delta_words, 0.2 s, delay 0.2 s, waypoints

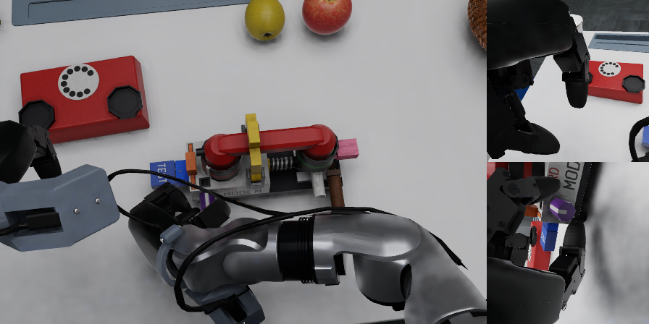R -45 731 199, 44 50 74, -71 70 -6, 38, tips 3 60 129, 1 106 124, -41 42 60. L -199 593 173, 18 97 -15, -4 -15 -99, 38, tips 4 -60 120, 0 -112 126, -40 -49 61. Camera 776, 0 94 34, 100 0 0

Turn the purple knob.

R down 1 tipleft 1 close 5t500499500i500500500m500500500 L right 0 tipaway 0 open 6t500499500i500502500m500500500
